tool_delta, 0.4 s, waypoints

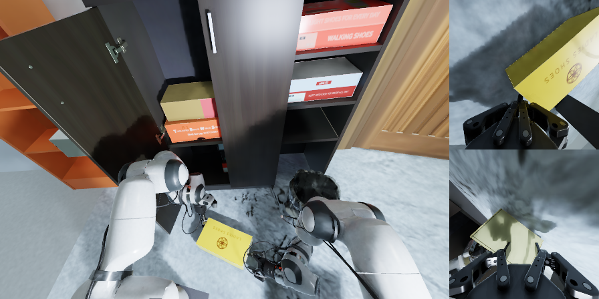R -1 1155 230, -77 51 38, -6 54 -84, 62. L -264 1127 420, 0 87 -49, 46 -44 -77, 0. Camera 1218, -9 73 68, 99 12 0

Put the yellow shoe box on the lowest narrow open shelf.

R518440484502490498501 L550565499491513486499
